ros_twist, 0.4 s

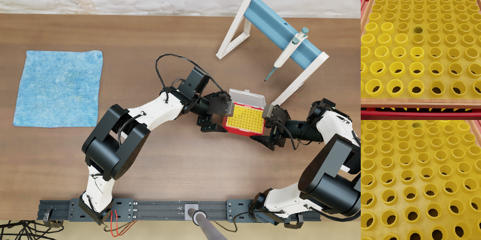R 265 -250 87, 26 75 -61, 93 -37 -5, 84. L 289 -148 86, -20 -82 -53, -98 21 4, 81. Camera 28 12 899, 30 -1 -95, 1 -100 2

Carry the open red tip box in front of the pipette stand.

right_twist: {linear: {x: -0.001, y: -0.003, z: -0.091}, angular: {x: 0.01, y: 0.00, z: 0.00}}
right_gripper: {position: 0.058}
left_twist: {linear: {x: -0.004, y: -0.003, z: -0.089}, angular: {x: 0.01, y: 0.00, z: -0.01}}
left_gripper: {position: 0.058}
